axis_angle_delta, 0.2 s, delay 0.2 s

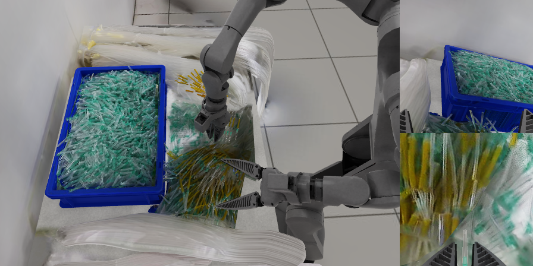R 442 -22 44, 0 -1 -100, 91 -42 0, 17. L 360 257 244, 94 0 -35, 11 -94 31, 119. Camera 328 649 1068, 14 -55 -83, -97 -25 0

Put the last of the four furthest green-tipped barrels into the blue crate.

right position: 0.1 0.1 -0.5; rotation: 0.93 0.05 -0.37 0.2; gripper: 1.7
